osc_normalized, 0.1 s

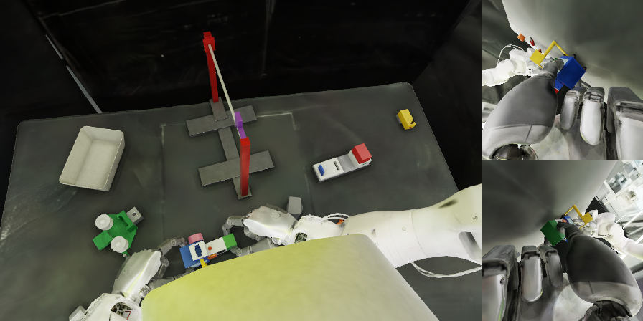R 311 31 32, -13 72 -68, -98 -20 -2, 25, tips -49 -79 197, -46 -113 198, -27 -77 97, -7 -79 92, 11 -86 82. L 288 144 31, 15 -69 -71, 98 21 0, 42, tips -51 68 197, -52 122 197, -27 78 98, -5 80 94, 13 86 84. Camera 171 32 800, 41 -7 -91, -17 -99 0

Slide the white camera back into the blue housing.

[-0.006, 0.009, -0.002, 0.000, 0.000, 0.000, 1.00, 0.000, 0.000, 0.000, 0.000, 0.000, 0.000, 0.000, 0.000, 0.000, 0.000, 0.000, 0.000, 0.000, 0.000, 0.000, 0.000, 0.000, 0.000, 0.000, 0.000, 0.000, 1.00, 0.000, 0.000, 0.000, 0.000, 0.000, 0.000, 0.000, 0.000, 0.000, 0.000, 0.000, 0.000, 0.000, 0.000, 0.000]
